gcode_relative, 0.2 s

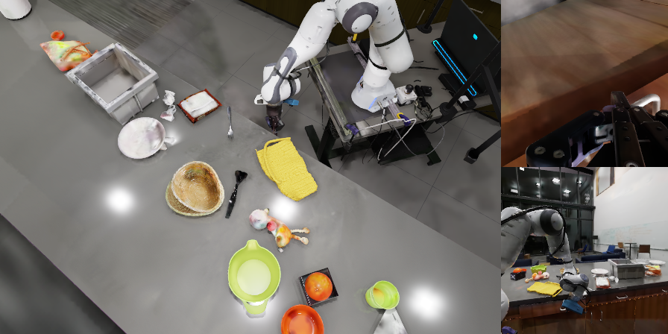R 485 50 -101, 7 48 -87, -35 83 43, 0. Camera 809 853 1235, -11 -44 -89, -96 26 -2

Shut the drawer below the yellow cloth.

G91 G1 X5.6 Y4.3 Z0.2 A0.0 B0.1 C-0.2 S0.4
